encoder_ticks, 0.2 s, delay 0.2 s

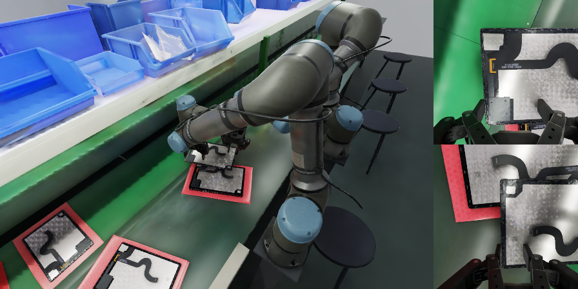R joints -31 -105 -119 -44 86 -53, 388 53 50, 8 3 -100, 92 37 9, 39. L joints -88 -109 -113 -51 91 70, 520 192 37, -5 -2 -100, -93 -37 6, 88. Camera 18 680 790, 43 -58 -69, -80 -60 0
1698,857,699,1543,3027,1448,39,1049,806,761,1473,3079,2845,88

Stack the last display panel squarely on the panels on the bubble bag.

1782,861,699,1550,3020,1474,38,1133,900,630,1511,3074,2875,87
